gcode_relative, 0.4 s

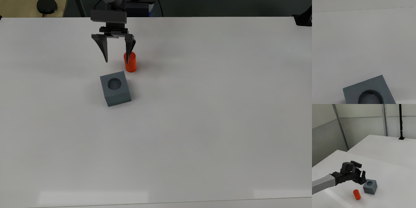R 494 -34 160, 81 -6 -59, -7 -100 0, 66. Camera 931 72 747, -42 3 -91, 1 100 3

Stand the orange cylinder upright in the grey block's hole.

G91 G1 X-54.2 Y18.7 Z-57.9 A-0.4 B-0.9 C2.4 S73.8
